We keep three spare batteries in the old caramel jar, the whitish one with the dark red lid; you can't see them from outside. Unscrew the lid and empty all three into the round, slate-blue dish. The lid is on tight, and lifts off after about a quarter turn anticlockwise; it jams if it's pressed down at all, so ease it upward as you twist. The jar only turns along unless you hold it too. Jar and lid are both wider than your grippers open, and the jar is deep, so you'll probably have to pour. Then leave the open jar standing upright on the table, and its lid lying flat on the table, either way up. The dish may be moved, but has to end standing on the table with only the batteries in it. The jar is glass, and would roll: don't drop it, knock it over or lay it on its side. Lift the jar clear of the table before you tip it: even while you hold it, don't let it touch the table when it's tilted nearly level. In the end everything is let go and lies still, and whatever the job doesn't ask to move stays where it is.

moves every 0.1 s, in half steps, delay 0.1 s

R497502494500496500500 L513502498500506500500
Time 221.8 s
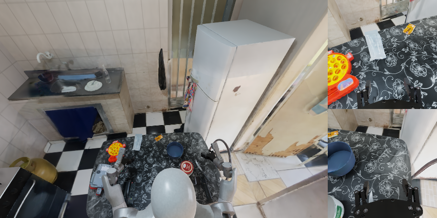C546 R583775389473557577595501533071e583768266 L425778380520559578597498476071e441770263

R497504489500494500500 L525502493500510500500
R493512475499488499500 L556506486500522500500
R488516462499480499500 L581508479500532500500
R486520450499476499500 L604512473499542501500
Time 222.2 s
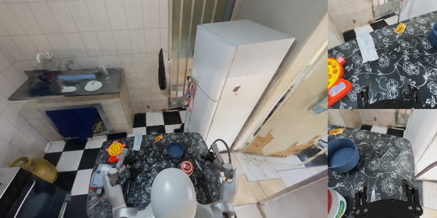C546 R581776385467557575592501540071e585768264 L433778379529559575594498465071e439769261

R486524444497474497500 L615514469499546501500e452486481
R485526443497472497500 L619514471499548501500e444484487
R485524443498472496500 L616516468499548504500
R486528441497472497500e552466455 L619514468500548503500
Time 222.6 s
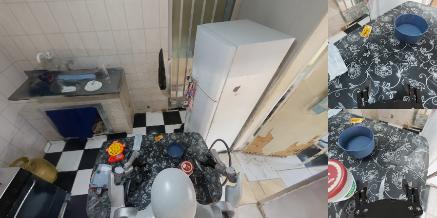C546 R576780375453558567582500558071e591764256 L457781373551560562577499437071e431767259

R485528443497472497500e560460458 L619512471499548501500
R486532441495472493500 L619510471499550501500e451480545
R480530441496470496500 L616508474501550501500e449478556
R479526446497470497500e553460481 L611514474502548504500
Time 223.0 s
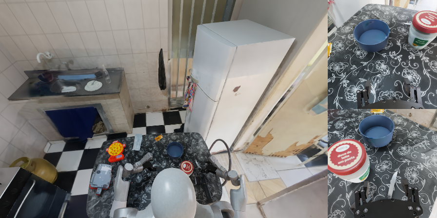C546 R573784363441559555568499573071e600758249 L482783367569560540550499414071e425765266

R478526450497470497500e562452486 L618510475499548501500
R477528457496466496500 L618508483499550501500e500482598
R470524470496464496500 L616506492501550501500e508474610
R469514493499466499500e553470549 L595506503503544503500
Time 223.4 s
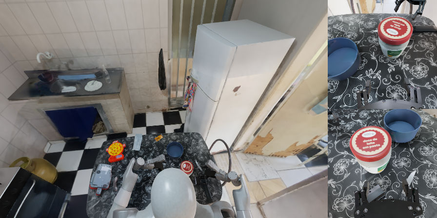C546 R567789354431561539549500587071e609751248 L506786362578561513517499401071e424762282

R466508507501470499500e558466561 L587500506501540501500
R481506512500478494500 L558498510501526501500
R485502513500486497500 L537498510500516500500e501470555
R493498510500494500500 L516500504500508500500e487476532
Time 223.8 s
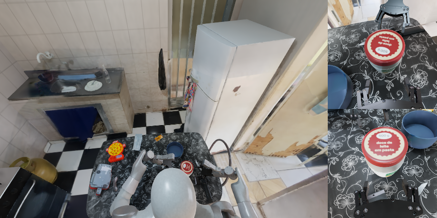C546 R561791355425562525532500595071e618747257 L521786362579561494493500400071e430758298

R499498504e516484509 L497504506
Re516482504
R503504497
hold
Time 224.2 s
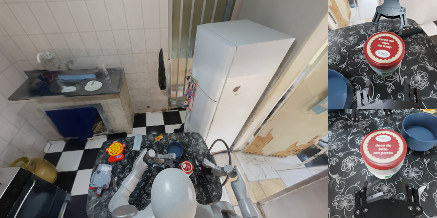C546 R560790356425561524530500595071e619745260 L522786363579561492491500400071e429755302

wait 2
R489502506500492500500 L513498501
R477502514500486500500 L527498500499504501500
R467496524503484500500e519484556 L541494500500508500500e510482534
R460494526503484500500e520480561 L547494499500508500500e509476538
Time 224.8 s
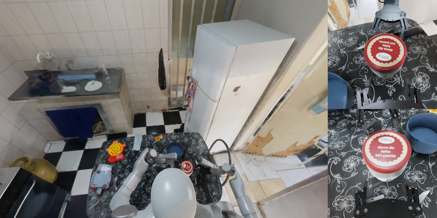C546 R557791356423561518524501597071e620745265 L526786363578562491489500401071e431755303

R470496521503488497500 L534498498500508503500
R472494518501492499500 L528498499500508500500
R468492506e508486524 L529494489
R460488496e515482513 L533490482e496486513
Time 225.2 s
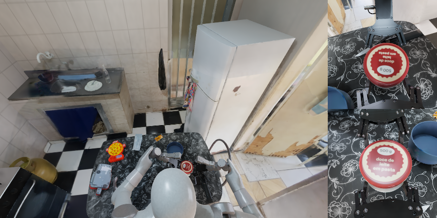C546 R551791360423562513517500599071e622743273 L532786363577562488484500401071e433751309

R465488487501502501500 L532490477500496497500e486488506
R500500500500500500500 L500500500500500500500
R500500500500500500500 L500500500500500500500
R492498509 L500506508
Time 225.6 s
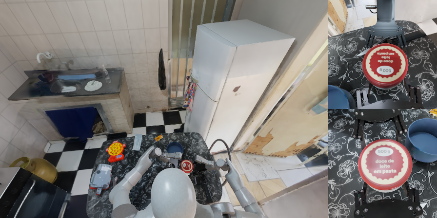C546 R551791361425565516521499598072e624740274 L532785364577563490487501401071e430749310

R496498510 L506504503
R496498504 L504502501
R496498502 Le511510494
R496498502 Le511510494
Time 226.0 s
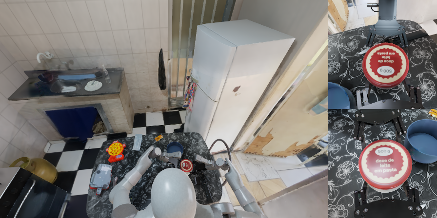C546 R550791362425564516521499598072e623741275 L532786365577563491488500401071e430749310

L504498498
L503498497
L503498497
R493496505500494506500 L503496503500506497500
R492492509500490508500 L503494506500510494500
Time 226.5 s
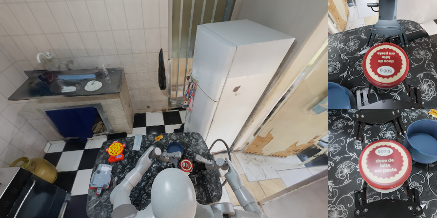C546 R550791363425564516520499598072e623741275 L532786365577563491488500401071e431750310

R492492509500494506500 L503494506498508496500
R490492505e512482514 L508492500e492480517
R487492499e515478511 L514492494e488480513
R487492496 L514494491
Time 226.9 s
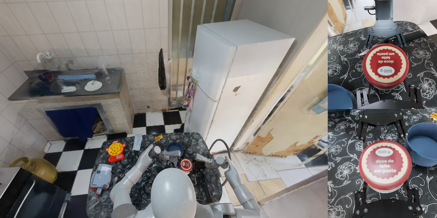C546 R550791364423562513517500598072e623741278 L532786367578562488485499401071e432747313

R483490495 L516494488
R477490495 L518494486
R474490493502496504500e507488507 L521492484e496492507
R474490493502496507500e506488505 L521492484e496492507
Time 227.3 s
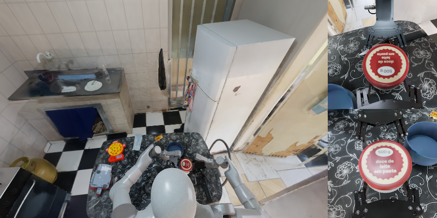C546 R550791365424563514518500598072e624739279 L532786367577562488486499401071e431746314

R477490490500496506500 L522492482
R477490490500496506500 L522492482
R477490490500496506500 L522492482
R477490490500496506500 L522492482
R477490490500496506500 L522492482
R477490490500496506500 L522492482
R477490490500496506500 L522492482
R475488488500500506500 L520488481500500497500
R474488487500504506500 L522484479500496497500
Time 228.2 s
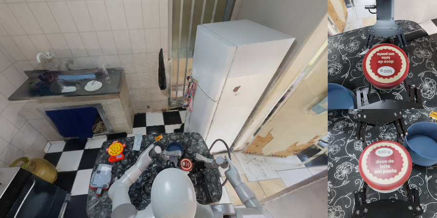C546 R550791365424563515519500598072e625737279 L532786367577563489487499401071e429745314

R472490483500514506500 L521484474500486494500
R474490479500524506500 L521486468500476494500
R472490472500528506500 L521488462498474493500
R472490469500526506500 L521490459498474493500
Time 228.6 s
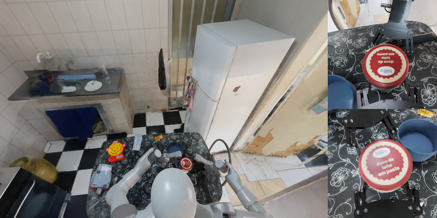C546 R549791365428563528535499594072e627736273 L532785367577564504504501400071e426749308

R475490471500526506500 L521490462497474494500
R475490474499528507500 L520492464495474493500
R476492478499528507500 L518492468498474493500
R479492481500528506500 L517492472498474493500
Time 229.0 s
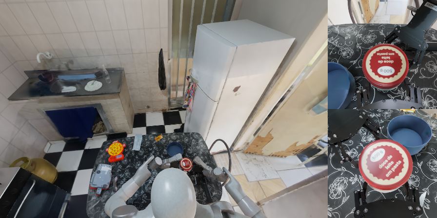C546 R548791362436563544556499583072e626736262 L532785364574563523528501404071e426756297

R482492484500528506500 L516494474497474494500
R485492484500530506500 L516494477497472494500
R488492486499524504491 L512496478498478496493
R490494488499516504491 L506496481498484496493
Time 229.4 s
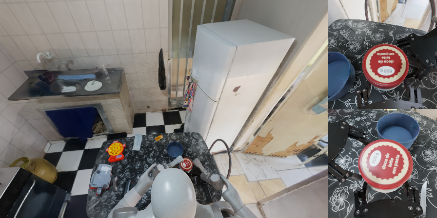C546 R547791360447562557573499568072e621740252 L533785361569562538548501412071e431763286

R500494492500508503492 L498500490498492496495
R508496494500502503494 L494502495
R511498499501492501504 L490502502499510499504
R517500502500484500500 L486500506500518500500
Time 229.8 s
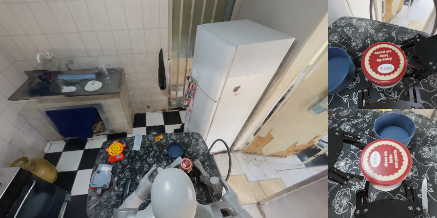C546 R547790359448561560576501565065e620741249 L532785360568561540551499414066e432765282

R519494503500482497500 L486498512501516501500
R517484505503486497500 L489498509501512501500
R513482504501490499500 L495498506501512501500
R511488502499492499500 L496500504501510501500
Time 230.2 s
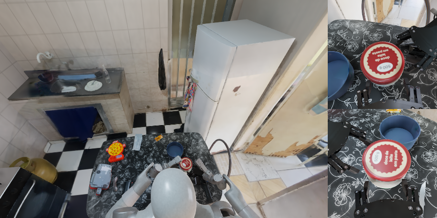C546 R549788359441561554568501573069e624737252 L531785361572561532542499409069e427762287

R511490502501492499500 L496500504500508500500
R510488504501494499500 L496500504500508500500
R509492502500494497500 L495498506500506500500
R506494505501488499500 L499498504500510500500
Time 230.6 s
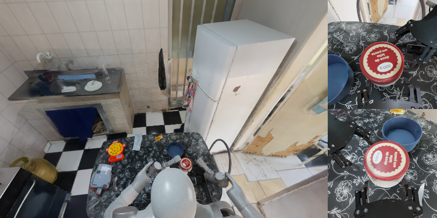C546 R550786359439561550564501577069e626734254 L530785361574561528536499407069e425759290

R505496510501484499500 L502500507500516500500
R505500510500492497500 L499500507500510503500e490482526
R505498507 L497500506
hold
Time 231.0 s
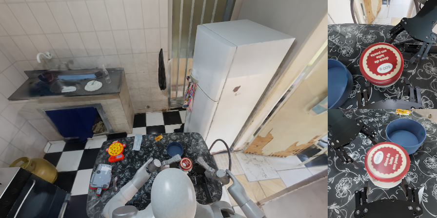C546 R551785360436561546558500582069e628733257 L531785362576561522529499404070e424757294

hold
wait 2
R495500514 L502500513
R488500525 L507500520
R491498522 L509498514
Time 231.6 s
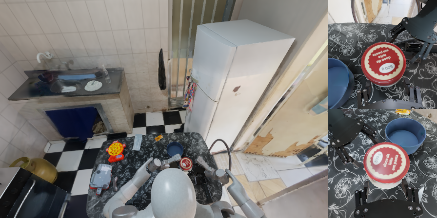C546 R550786361436562545558500582069e627733258 L531785364575562523529499404070e424756296

R491496510 L510496501
R486498501 L513496495
R489492498 L511490494
R490486496 L510486492
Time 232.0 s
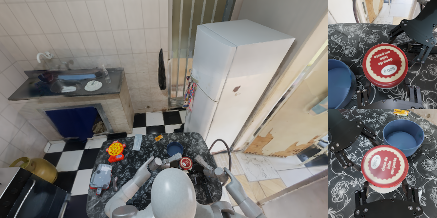C546 R549786363437562546559499581070e627735261 L532785365574563523530500405070e425756297

R490474496 L510474492
R490466496 L510464492
R491476495 L510472492
R491488495 L510486492
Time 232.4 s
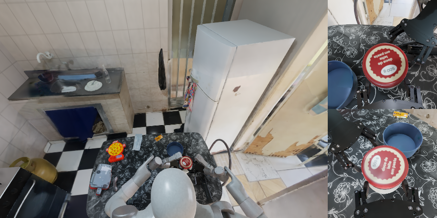C546 R549782363437562547559499581070e627734261 L532782365574563524530500405071e425756298

R491496495 L511492491
R491496495 L511492491
R491496495 L510492492
R491496495 L510492492
R491496495 L510492492
R491496495 L511492491
R484490494 L502486491
R477484493 L494482489
R454476491500494503500 L471474487501502496500
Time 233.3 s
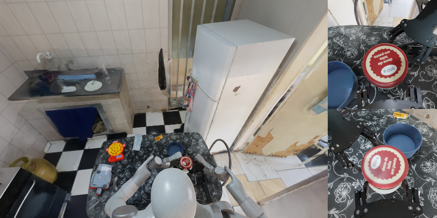C546 R548781363437562546559499581070e627734261 L531780365574563524530500405071e424755297

R436470487500494503500 L453470484
R410470486502494504500 L428476481501500499500
R396474483502496504500 L413482477
R386484482502494504500 L403496476499498499500
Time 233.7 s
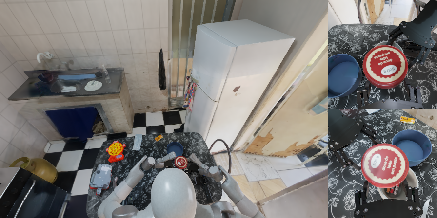C546 R536778361437563545558500582070e624740266 L519775363575562524531501405071e415752292

R382492484503494506500 L398506478
R385508484503496506500 L404524477
R390520484502496504500 L408536479
R410544483499494504500 L428558478497500500500e473488440
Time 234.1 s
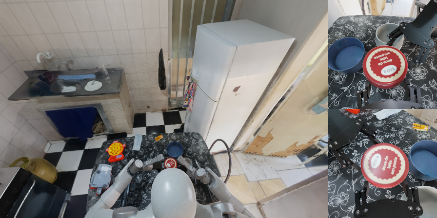C546 R515780358436563545557499582070e614751272 L498778360575561526532501405071e402746280

R427560488500496506500 L447574481e491500451
R453580489 L472590483
R468590487 L487596485
R484590488 L504592484
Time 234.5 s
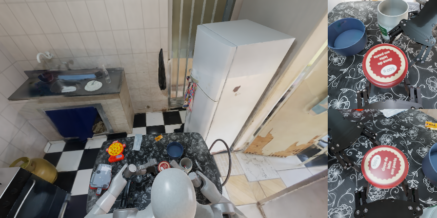C546 R504794357435561545556499583071e606758273 L487793358574562527533502406071e400745272

R490584491 L511584488
R493564493 L511564491
R491548492 L512548490
R491528495 L511528491
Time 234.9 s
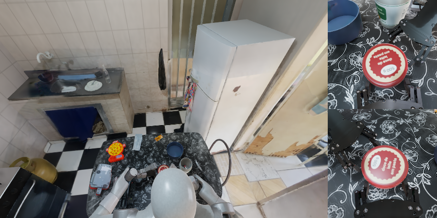C546 R504809356435561544556499583071e605759271 L486809358574562526533501405071e403749272

R491516495 L511516491
R491504495 L511506494e510510492
R491498495 L512500492e508508491
R490496496 L511498491
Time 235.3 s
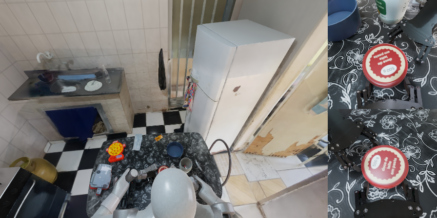C546 R504813356435562544556500583071e604759271 L486812358574562526533501405071e405750272

R490496496 L510496492
R490496496 L510496492
R490496496 L510496492
R490496496 L510496492
R491496495 L510496492
R497498497 L504498496
R504498498 L499500499
R511498497 L490500499
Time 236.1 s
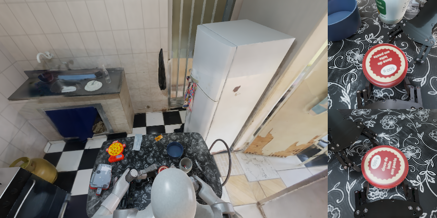C546 R504813356434561544555500583071e604759271 L486812357574562525532500405071e405751271

R520500496 L484498499
R514490497 L485494502
R506478497 L490488499
R503446497 L487472499
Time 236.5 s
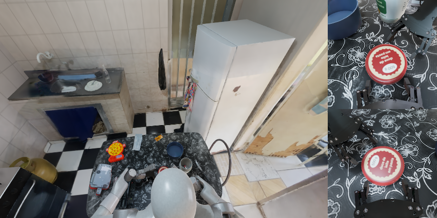C546 R506811355434561543555500584071e607758270 L484811358575562525532500405071e404749271

R506422500 L483460498
R509400502501498499461 L476448500500498500500
R511388502501498499461 L470442500
R520384510503498500473 L459438500503492500500
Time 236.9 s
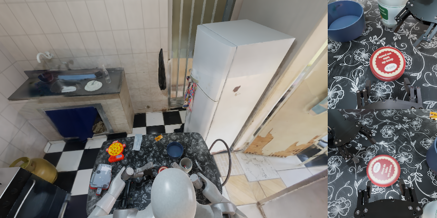C546 R508795355434562542555501584049e609755271 L480803358575562526533499406071e400745269

R529392516503498500492e515488516 L450436501504488498500
R547414529504496498500e525476520 L435438500503480497500
R557430539506496497500 L422440505503470497500e472454439
R577462552505496494500 L412448501503464497500e477450427
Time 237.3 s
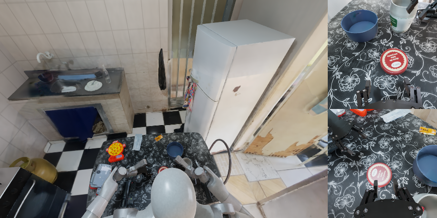C546 R515776358433562541552500585032e614751275 L468789359572559536544501410071e393737262

R583482557504494496500 L411452500503460494500
R598506565504496493500 L412458498501460496500
R598516568504496493500 L415460498501462496500
R590522561503496494500 L428466496503468497500
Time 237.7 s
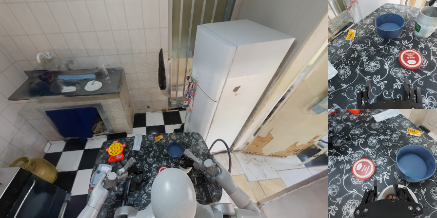C546 R531773369433563539548497588032e622742278 L450778361561555557568501427071e390728248

R582520556503496494500 L440468497503474497500
R557516539 L463476499501484496500
R537508525 L479484500501492499500
R516504509 L491492498
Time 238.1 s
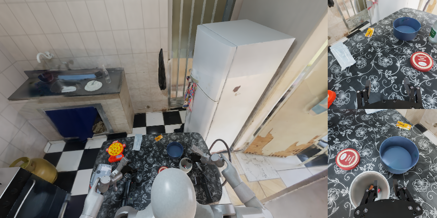C546 R545776378433564538546494589032e625737281 L439772361552553567579500439071e393727239

R507504504 Le507508495
hold
hold
hold
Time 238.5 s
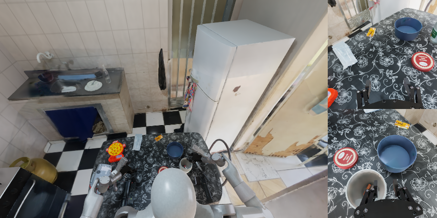C546 R546777379434564539546494589032e626736281 L438771361551553568580500440071e394728238

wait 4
R494512503
R489524509
R489536509
R492542506
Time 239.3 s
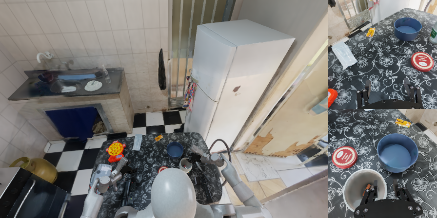C546 R545780380434564538545494589032e624738282 L439771361551553568580500439071e394728238

R496528502
R499520499
R500520500
R499516499499500501468
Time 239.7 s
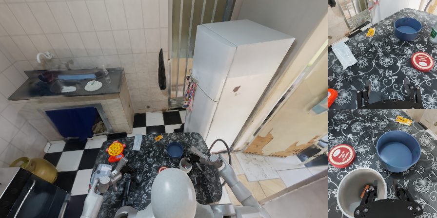C546 R544786381434564538545494589032e623740282 L439771361551553568580500439071e394728238

R499506499499500501468
R500500500500500500480
R500500500500500500495
R500500500500500500495
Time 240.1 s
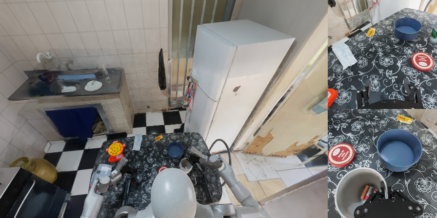C546 R544787380433564538545494589005e623740282 L439771361551553568580500439071e394728238

R500500500500500500495
R500490500
R500480500
R499460501
R499446504
